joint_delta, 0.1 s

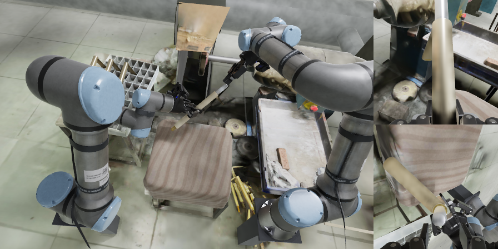R joints -74 -116 -80 -101 137 102, 528 -180 341, -51 61 -61, -81 -9 58, 42. L joints -107 -115 -130 19 50 23, 443 -62 231, 31 -77 -55, -87 -46 15, 28. Camera -198 -26 1033, 57 2 -82, 6 -100 3

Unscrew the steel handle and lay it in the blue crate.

R466522452527555537501 L512485497520460510472
